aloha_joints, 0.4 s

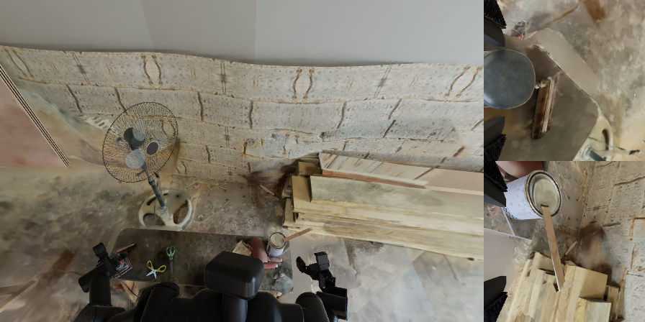R joints 30 -9 -23 -130 -2 39 34, 375 -344 217, 79 20 -58, 25 -97 2, 82. L joints 6 51 17 -58 62 36 6, 320 748 99, 43 38 -82, 67 -74 0, 82. Camera -101 -29 1443, 68 4 -73, 6 -100 0
[0.107, 0.895, 0.289, -1.014, 1.084, 0.633, 0.109, 1.00, 0.520, -0.164, -0.410, -2.265, -0.026, 0.684, 0.595, 1.00]

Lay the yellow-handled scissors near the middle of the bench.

[0.388, 0.856, 0.542, -1.420, 1.280, 0.801, 0.370, 0.83, 0.520, -0.164, -0.410, -2.265, -0.026, 0.684, 0.595, 1.00]
